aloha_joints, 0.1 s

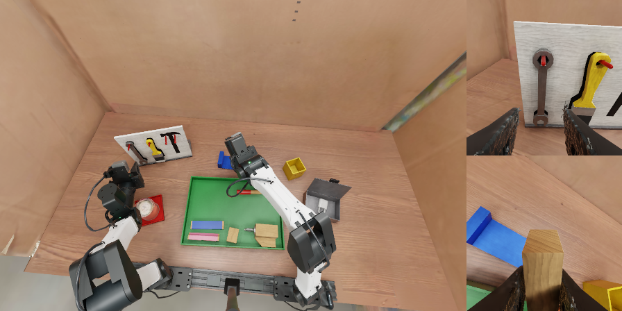R joints 34 115 99 -38 25 -4, 466 -13 170, 67 -4 -74, 36 -86 38, 25. L joints 33 81 27 44 16 2, 367 433 179, 94 28 -19, 29 -96 1, 43. Camera 62 10 881, 48 3 -87, 8 -100 1
[0.568, 1.410, 0.477, 0.764, 0.281, 0.043, 0.45, 0.602, 2.016, 1.723, -0.661, 0.434, -0.062, 0.26]

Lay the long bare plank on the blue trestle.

[0.568, 1.410, 0.477, 0.764, 0.281, 0.043, 0.45, 0.623, 2.064, 1.746, -0.565, 0.496, -0.316, 0.00]
